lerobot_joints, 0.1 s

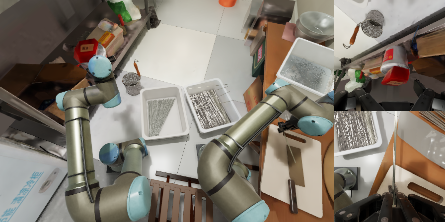R joints -144 -61 -111 -99 90 126, 52 -608 364, 0 0 -100, 0 -100 0, 5. L joints -78 -54 -118 -48 101 -14, 411 309 513, 70 35 -63, -50 87 -7, 88. Camera -189 -9 1101, 46 -2 -89, -5 -100 0
{"right_j1.pos": -144.5, "right_j2.pos": -60.6, "right_j3.pos": -111.1, "right_j4.pos": -99.0, "right_j5.pos": 90.1, "right_j6.pos": 126.3, "right_grip.pos": 5, "left_j1.pos": -77.6, "left_j2.pos": -53.6, "left_j3.pos": -118.3, "left_j4.pos": -48.0, "left_j5.pos": 100.7, "left_j6.pos": -13.6, "left_grip.pos": 100}

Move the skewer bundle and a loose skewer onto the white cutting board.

{"right_j1.pos": -156.5, "right_j2.pos": -59.5, "right_j3.pos": -113.5, "right_j4.pos": -97.6, "right_j5.pos": 90.2, "right_j6.pos": 132.3, "right_grip.pos": 0, "left_j1.pos": -77.6, "left_j2.pos": -53.6, "left_j3.pos": -118.3, "left_j4.pos": -48.0, "left_j5.pos": 100.7, "left_j6.pos": -13.6, "left_grip.pos": 100}
